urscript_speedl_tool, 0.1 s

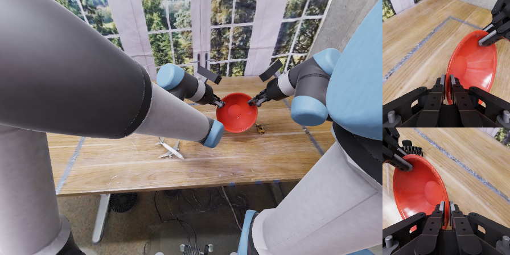R 240 441 564, -37 79 48, 68 -11 72, 7. L 114 454 571, 63 66 41, 58 -6 -81, 7. Camera 623, -1 72 69, 100 1 0

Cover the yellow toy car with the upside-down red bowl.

speedl(in_tool([0.012, 0.025, -0.018, -0.50, 0.37, -0.28]), a=5) # right
rq_move(255) # right
speedl(in_tool([0.028, -0.004, 0.017, 0.29, 0.50, 0.36]), a=5) # left
rq_move(255) # left
